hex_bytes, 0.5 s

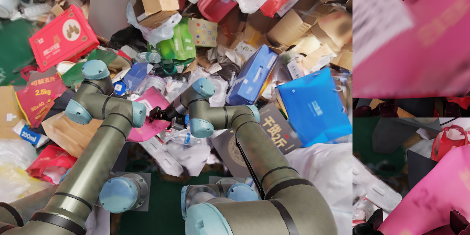R -74 861 232, -57 80 -20, -82 -54 16, 88. L -262 844 240, -4 96 -26, -5 -26 -96, 52. Camera 1253, 0 96 29, 100 0 0

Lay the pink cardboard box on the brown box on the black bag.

8099018D07C87867DB0006BE7FB7FE87F7CF827677
